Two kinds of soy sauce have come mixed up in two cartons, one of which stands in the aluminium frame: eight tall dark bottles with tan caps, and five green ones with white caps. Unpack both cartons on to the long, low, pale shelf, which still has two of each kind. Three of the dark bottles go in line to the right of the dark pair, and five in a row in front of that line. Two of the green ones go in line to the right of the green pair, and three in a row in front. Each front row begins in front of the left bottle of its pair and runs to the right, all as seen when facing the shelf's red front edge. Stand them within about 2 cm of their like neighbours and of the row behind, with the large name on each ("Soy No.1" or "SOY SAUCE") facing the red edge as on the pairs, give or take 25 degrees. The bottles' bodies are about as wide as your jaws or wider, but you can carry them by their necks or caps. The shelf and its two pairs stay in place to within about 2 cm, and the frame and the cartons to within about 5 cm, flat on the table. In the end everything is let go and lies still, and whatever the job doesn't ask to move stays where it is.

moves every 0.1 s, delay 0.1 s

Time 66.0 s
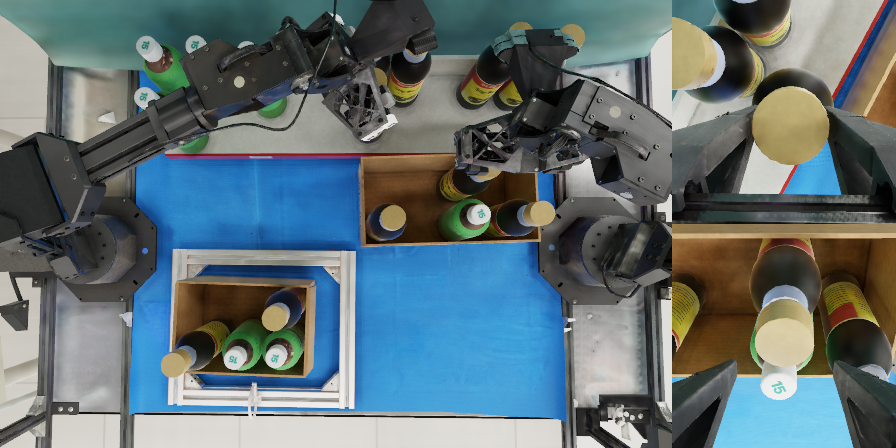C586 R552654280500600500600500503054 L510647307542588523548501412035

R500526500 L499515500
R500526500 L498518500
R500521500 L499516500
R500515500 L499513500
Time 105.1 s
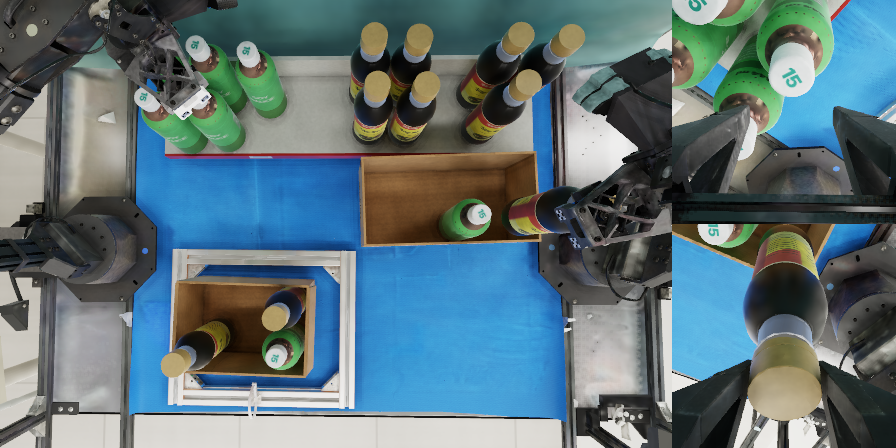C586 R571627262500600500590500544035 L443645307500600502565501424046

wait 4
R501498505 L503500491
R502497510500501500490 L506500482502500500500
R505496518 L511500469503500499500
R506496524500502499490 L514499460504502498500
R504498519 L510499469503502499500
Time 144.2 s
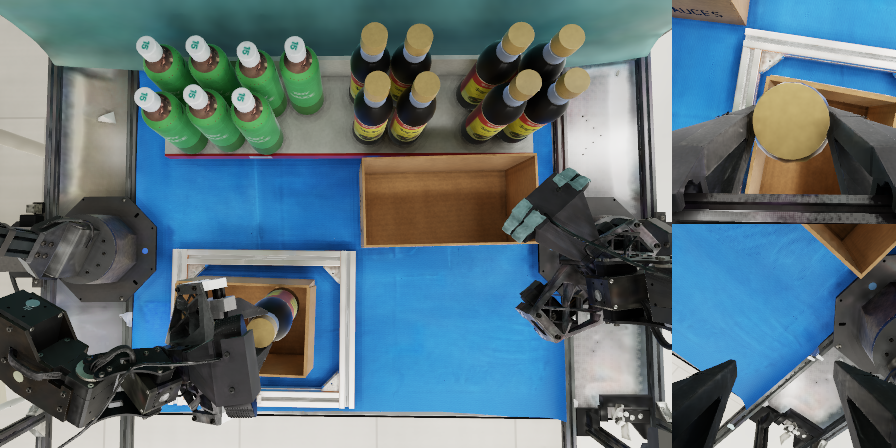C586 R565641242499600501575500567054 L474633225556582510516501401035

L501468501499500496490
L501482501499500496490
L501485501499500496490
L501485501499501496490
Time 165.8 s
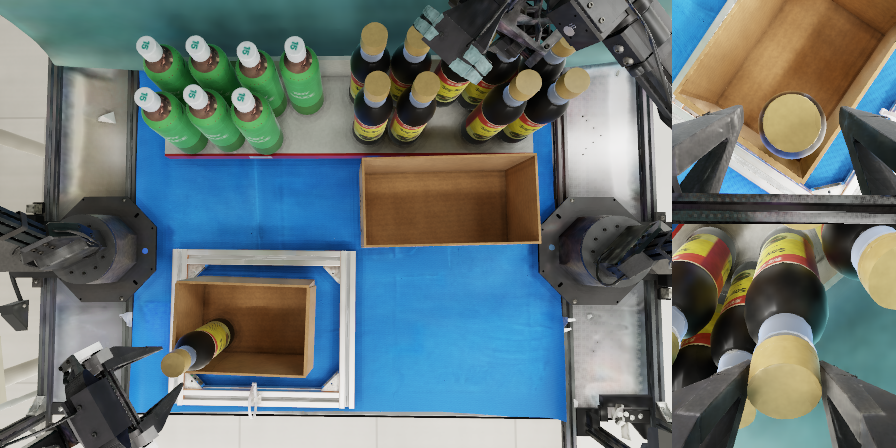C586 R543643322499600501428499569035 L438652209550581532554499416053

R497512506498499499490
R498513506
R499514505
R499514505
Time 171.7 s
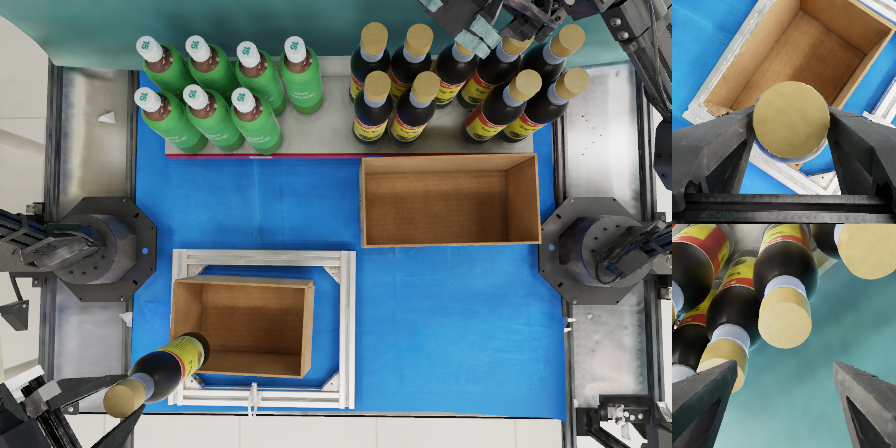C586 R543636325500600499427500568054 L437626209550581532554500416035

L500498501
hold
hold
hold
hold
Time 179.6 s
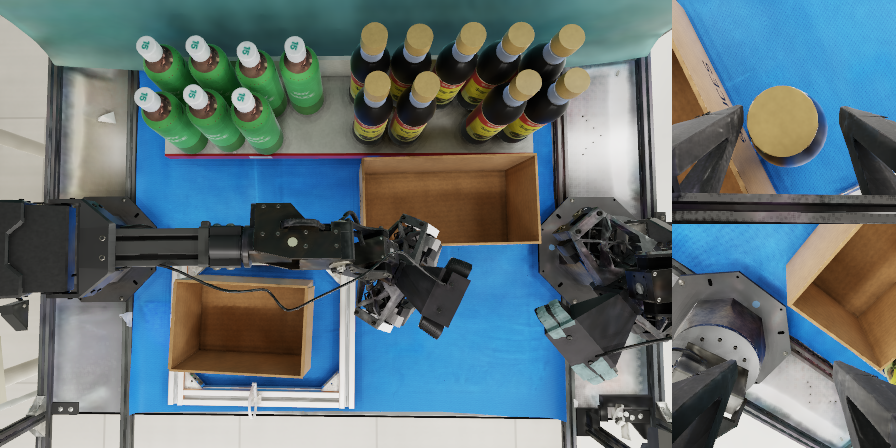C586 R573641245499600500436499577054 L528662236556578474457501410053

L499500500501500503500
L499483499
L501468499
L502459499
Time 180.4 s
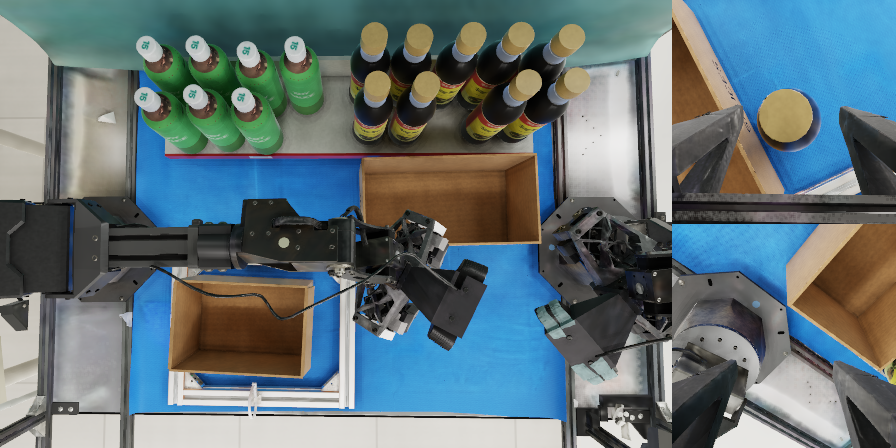C586 R573641245499600500436499577054 L527649236554580475456501410053

R481499496501497501500 L473492508501501504500
R474498495501497502500 L464489511502500504500
R480497496500497502500 L472490509
R479497497 L471492508501500503500
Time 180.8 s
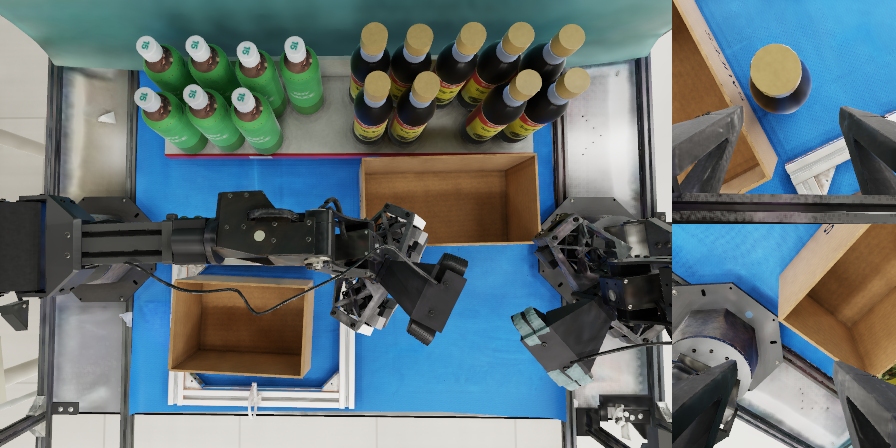C586 R567642243499600501435499576054 L519646239550583475456500410053

R476497496 L466494508501501504500
R474497496500498502500 L464493510502501504500
R473498496 L462493511502501504500
R472498496 L460494511502501504500
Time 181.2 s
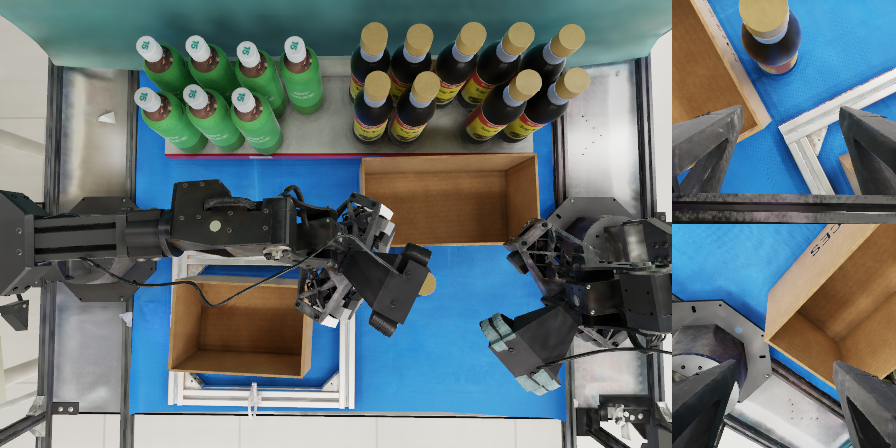C586 R559643242499600500434499575054 L507644242546586476455499411053

R471498496500498502500 L458495511502500505500
R479497497 L472497508501500503500
R480497497 L472498508501500503500
R476497497 L467499509502500504500
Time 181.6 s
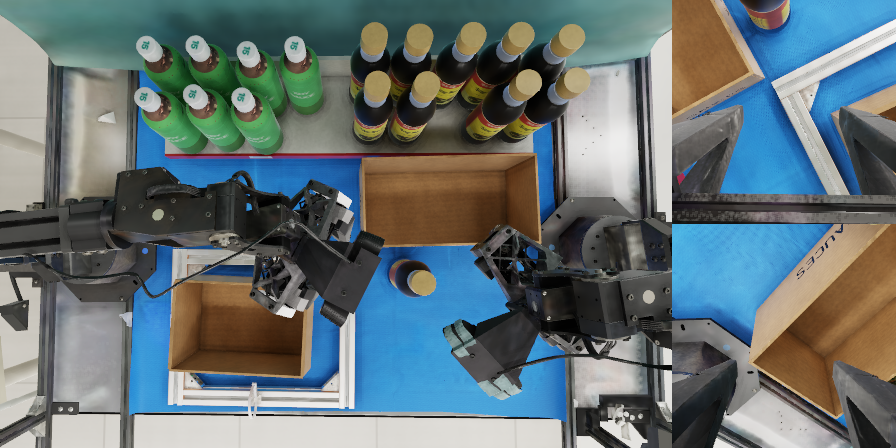C586 R551644241500600501433499574054 L495641245543588478455499411053

R472498496500498502500 L461497510502500505500
R479497497500498502500 L471499507502501503500
R480498498500498502500 L471500508501500503500
R478499497499498503500 L467501509502500504500
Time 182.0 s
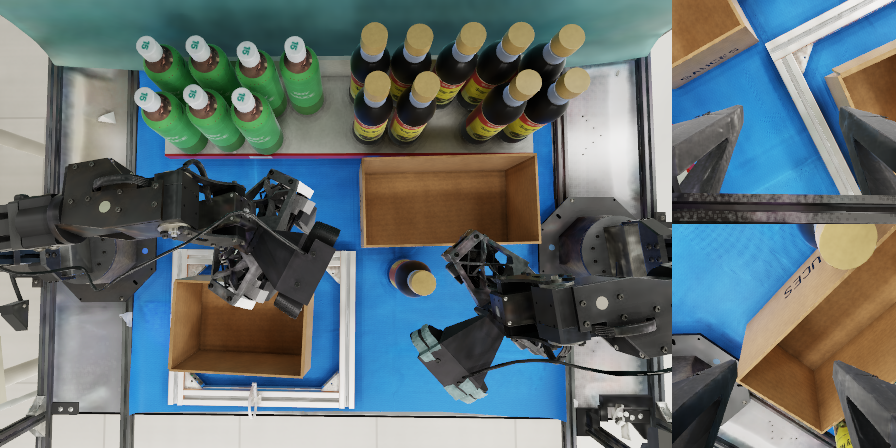C586 R542645239500600501432500574054 L482639248540589480455500411053

R475500497499498503500 L461499511502500505500
R481497498 L473501508501500504500
R482498499 L472501507501500504500
R480500499 L468503508502500504500
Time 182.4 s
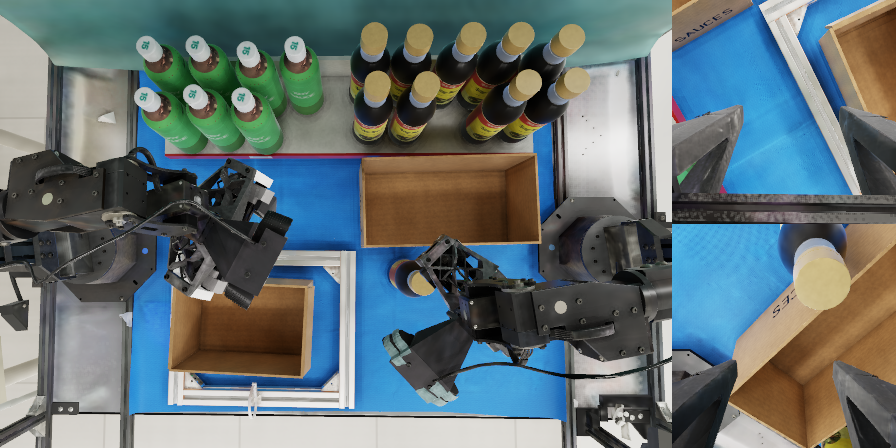C586 R535648238500600500431500573054 L471637252537591481455500411053

R479501499500499502500 L465501509502500504500
R482501499 L469502509502499504500
R486500500 L474504508501499505500
R489500500 L479504506501499504500
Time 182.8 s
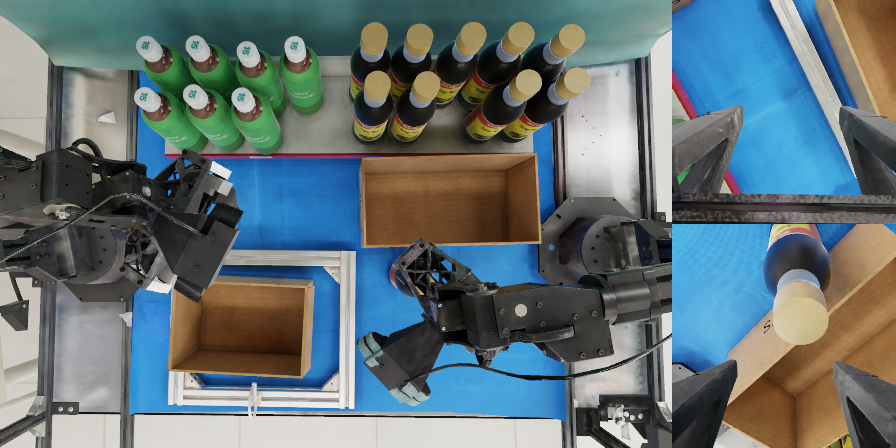C586 R530651237501600500431500573054 L460636254536592484456502410053

R491499501499500502500 L483504505501500504500
R493496501 L489505504500500503500
R495497501 L491506504500500503500
R497497501 L493506503500500503500
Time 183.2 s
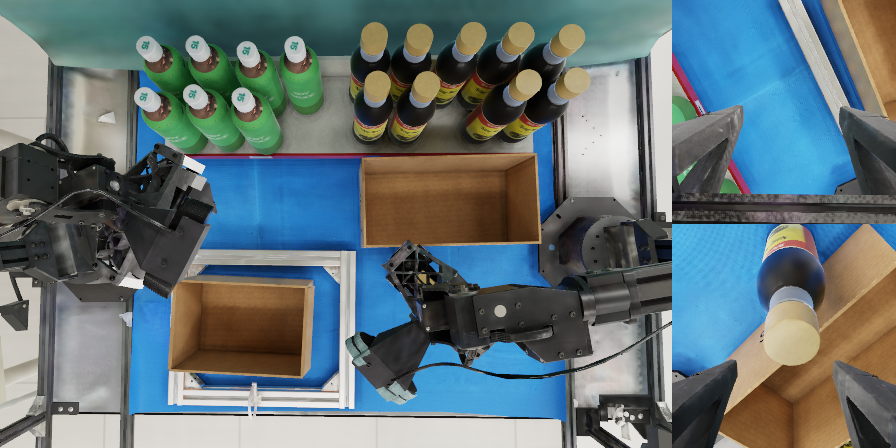C586 R527653236502600500431501572054 L454635256535592485456503410053

R498499502 L494506502500500503500
R500501502 L494506503500500504500
R501503502 L494506503500500504500
R501503502 L494506503500500504500
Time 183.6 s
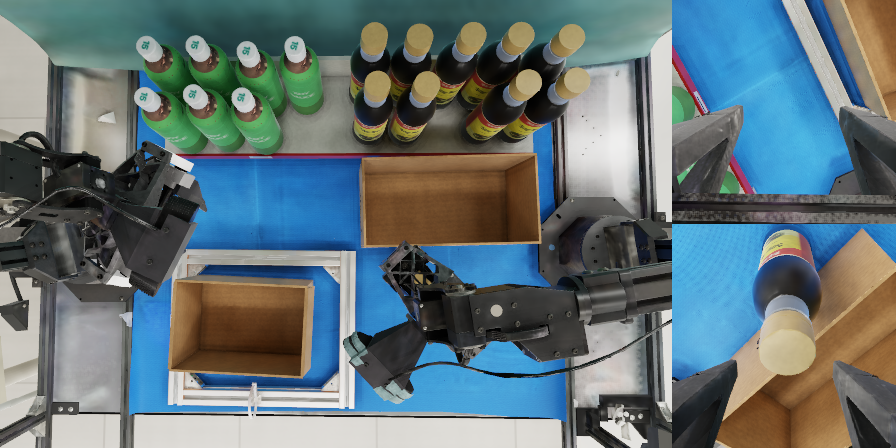C586 R526654236500600500431500572054 L451634256535593486456503410053

R501500502 L497507503499500503500
R501497502 L500507502
R502496502 L502507501499500503500
R502496502 L503507500
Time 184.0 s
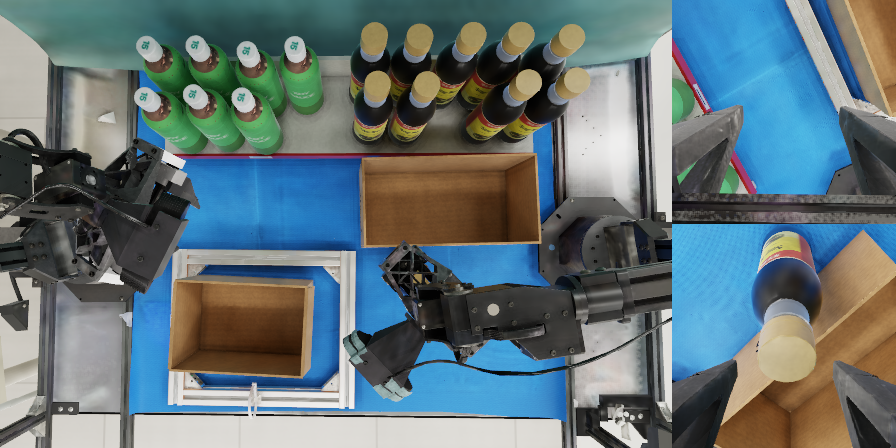C586 R526656236500600500431500572054 L449634257535593486456503410053

R502496502 L503507500
R502495502 L503507500
R501495502 L503506500
R501495502 L502504500
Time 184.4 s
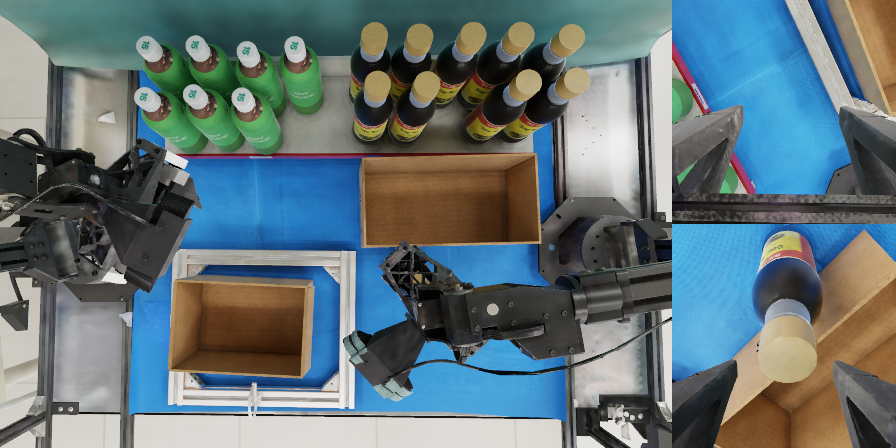C586 R527656236500600500431500572054 L449635257534593486456502410053

R501496502 L501503500
R501498502
hold
hold
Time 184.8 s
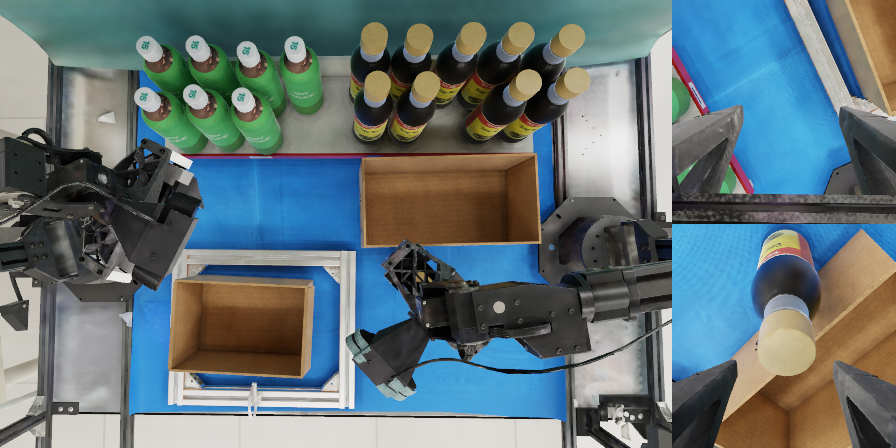C586 R527655237499600500431500572054 L450636257532594486456501410053

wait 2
R501511502
R503521504
R503526504
R502526503
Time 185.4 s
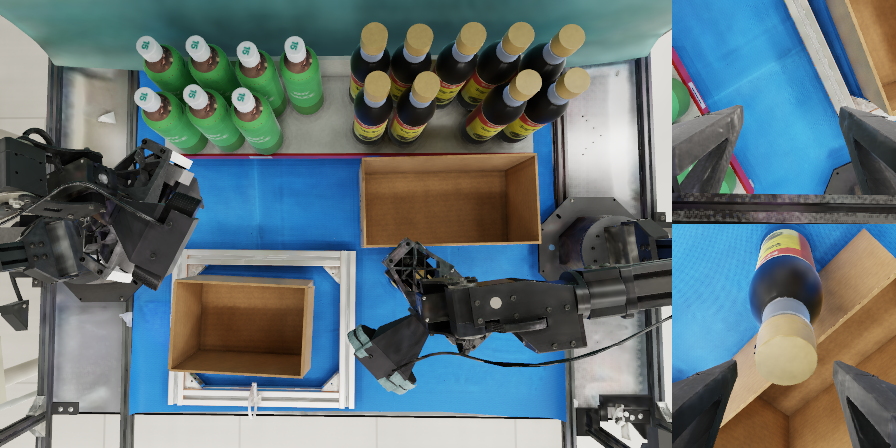C586 R528660238499600500431500572054 L450636257532594486456501410053

R501520501
R500515501
R499508501
R500504500
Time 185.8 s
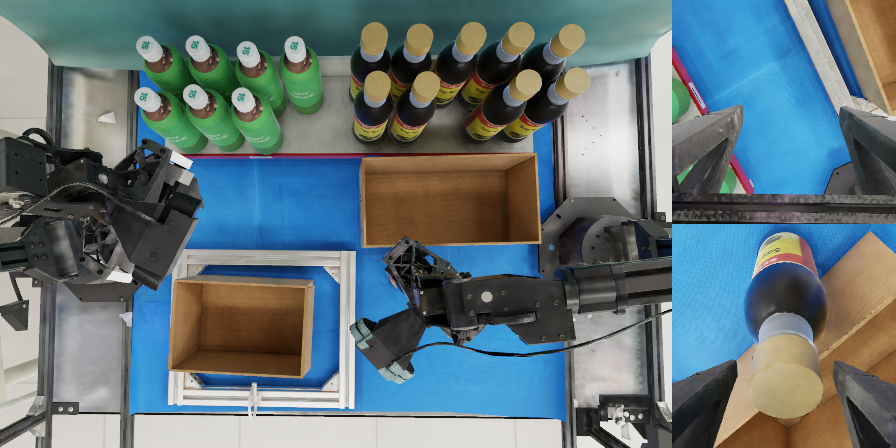C586 R528666238499600500431500572054 L450636257532594486456501410053

R500502500500499500460
R500501500500499500460
R500501500500500500461
R500501500500500499467
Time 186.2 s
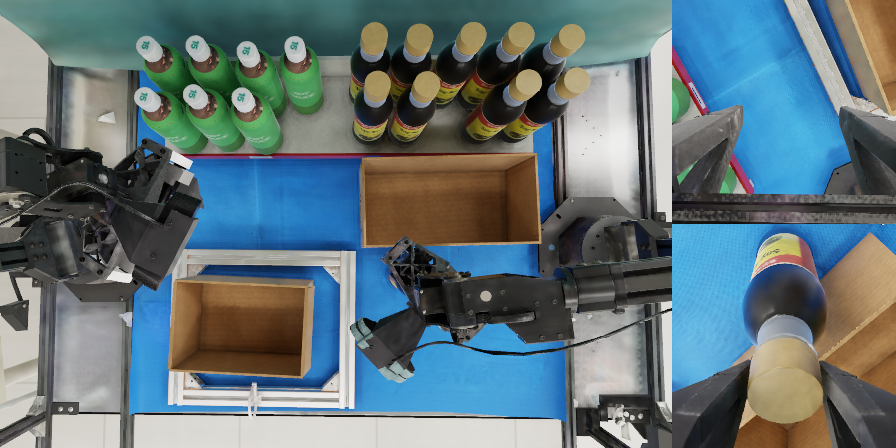C586 R528666238499600499430500572035 L450636257532594486456501410053

R500500500500500500467
R500501500500500500467
R500495500
R500490500
R499476500
R498463500
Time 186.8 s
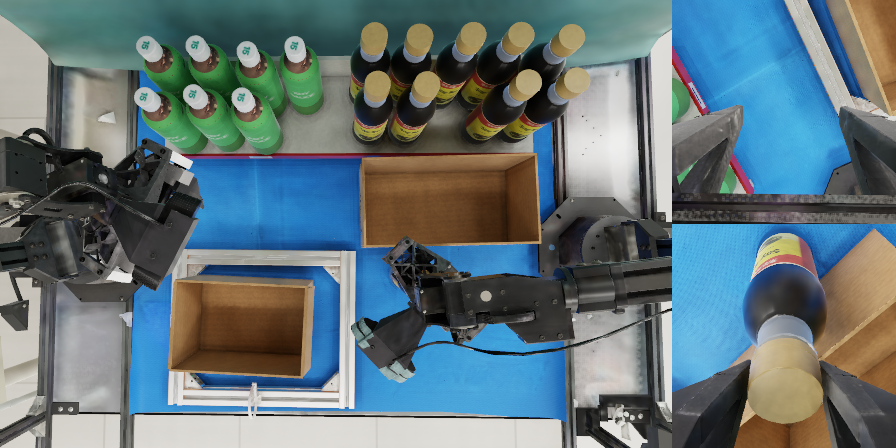C586 R529665238501600500430501572035 L450636257532594486456501410053

R496448500
R496440500
R497436499
R498436500
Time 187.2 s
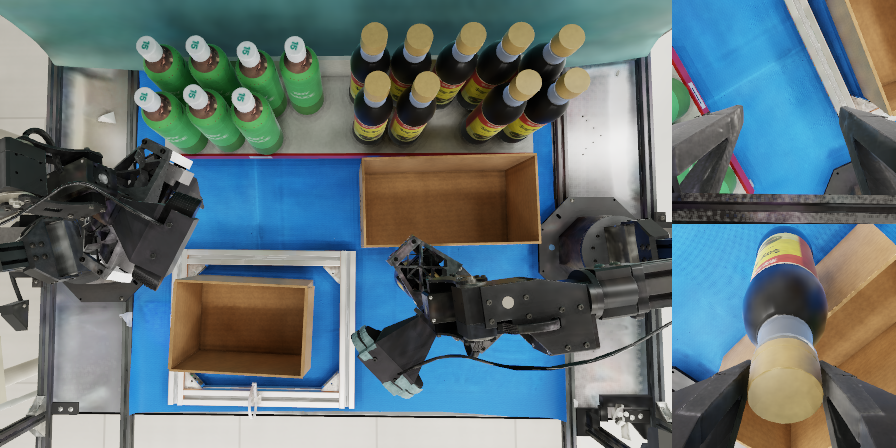C586 R529650238501600500430501572035 L450636257532594486456501410053

R498438500
R498438500
R499458501
R499479501
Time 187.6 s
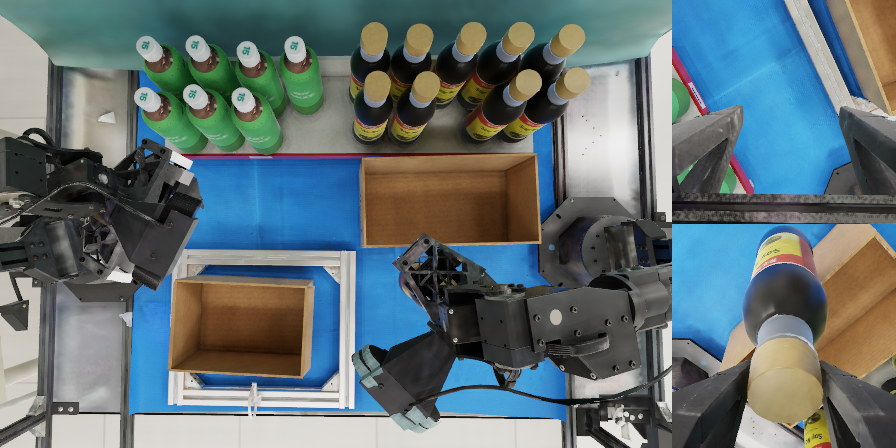C586 R529628238500600499430501572035 L450636257532594486456501410053

R498492501
R497495501
R497495501
R498495500
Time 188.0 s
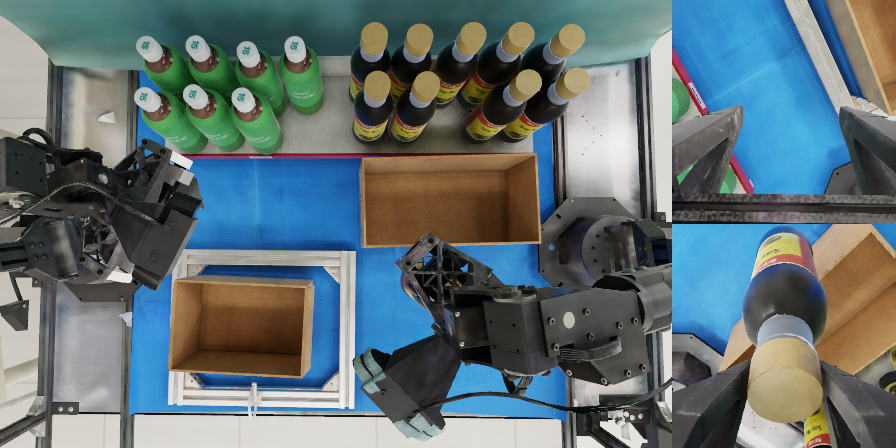C586 R528627238500600499430501572035 L450636257532594486456501410053

R499496500
R499498500
hold
hold
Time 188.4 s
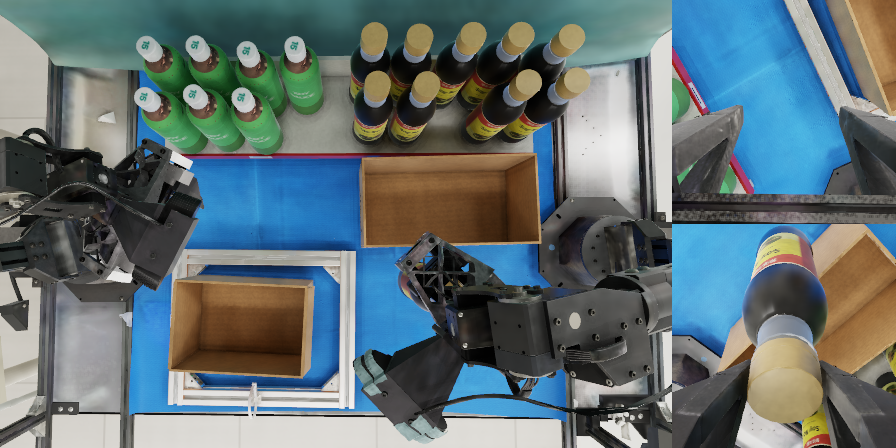C586 R528626238499600499430500572035 L450636257532594486456501410053

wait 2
R502498508
R505496516
R509493529
R512490537
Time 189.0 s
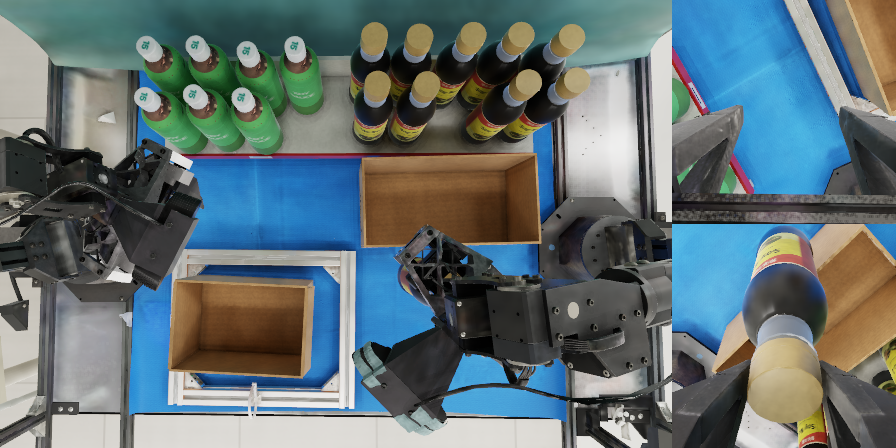C586 R528626241500600499430500571034 L450636257532594486456501410053

R512491528
R513491528501502500490
R514491530
R514491531
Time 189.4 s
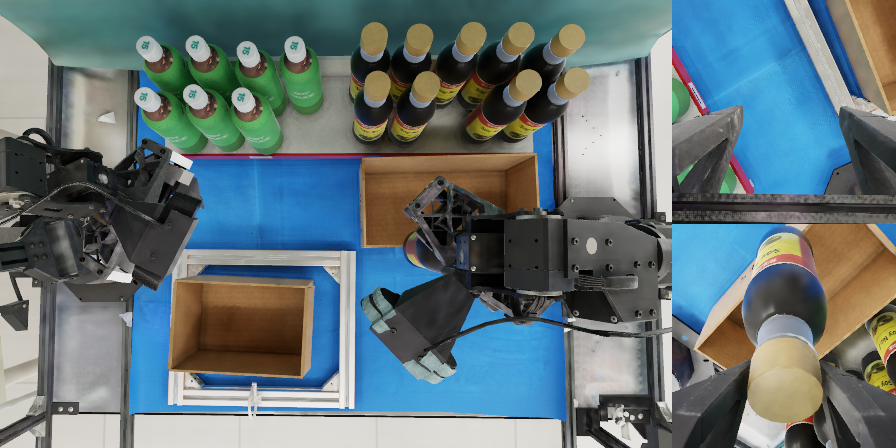C586 R531624253500600500430501571034 L450636257532594486456501410053

R515491536
R515490537
R516490537
R516490538
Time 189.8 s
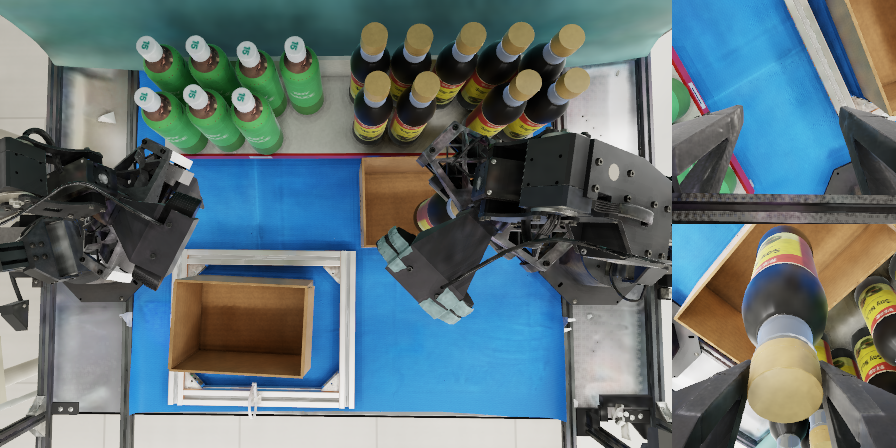C586 R534623265501600500430501572034 L450636257532594486456501410053

R515491538
R515492537
R515495537
R514498538
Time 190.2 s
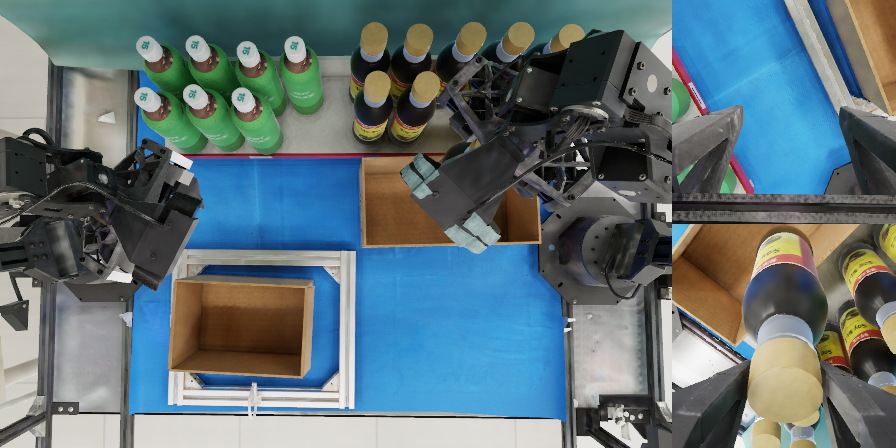C586 R539620281499600500430500572034 L450636257532594486456501410053

R511500534501501500490
R510506534
R510510535
R507509527
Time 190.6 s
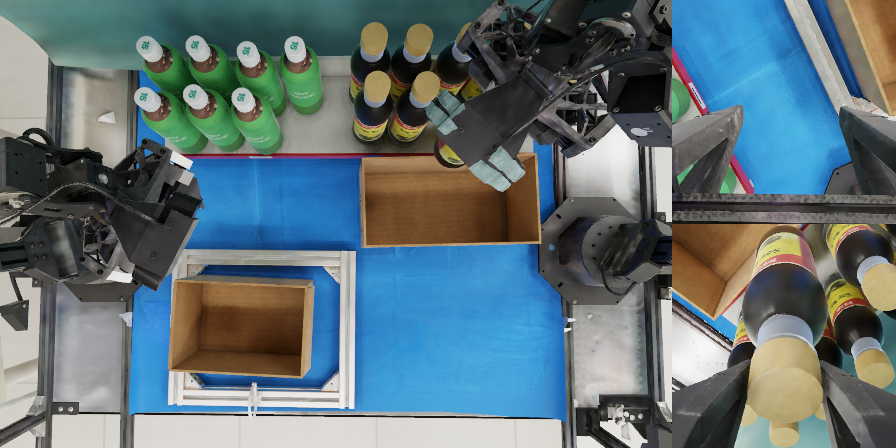C586 R543620293498600501430498572034 L450636257532594486456501410053

R507516524
R506522521
R504527519
R503526517
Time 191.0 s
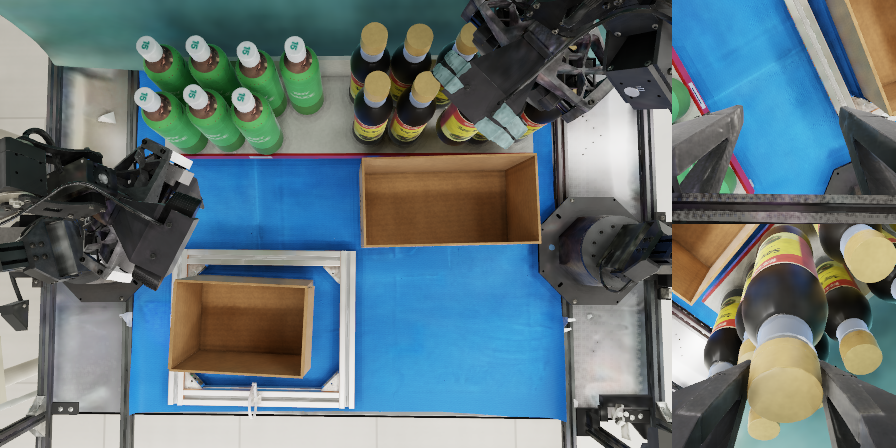C586 R544625301498600501431498572034 L450636257532594486456501410053

R502530513
R502534509
R502524504
R504519501
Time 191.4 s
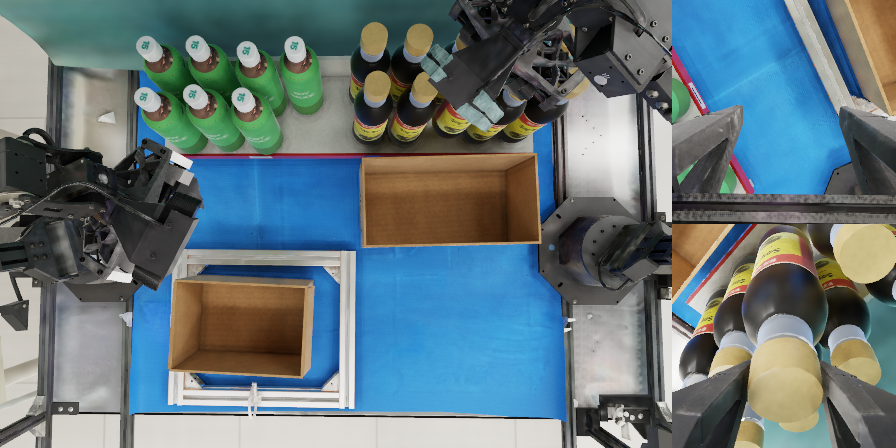C586 R544636306500600500431500573034 L450636257532594486456501410053

R504518500
R503519501
R503515500
R503511499
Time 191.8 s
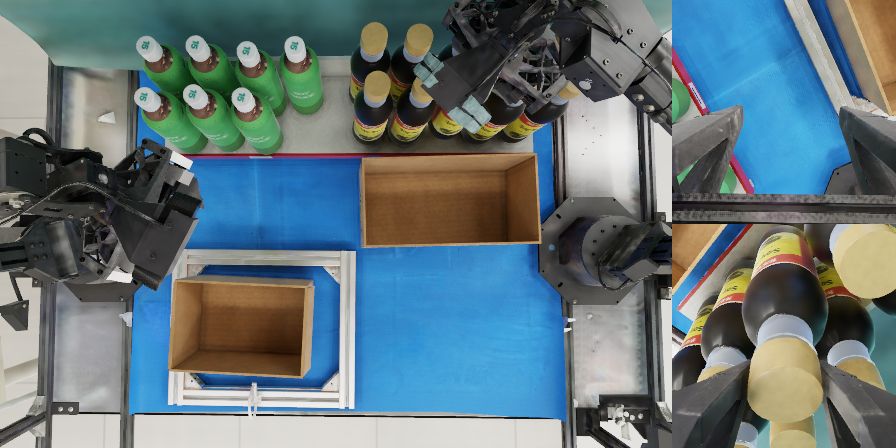C586 R544643307500600500431500572034 L450636257532594486456501410053

R503508498
R504507497
R504507497
R503506498
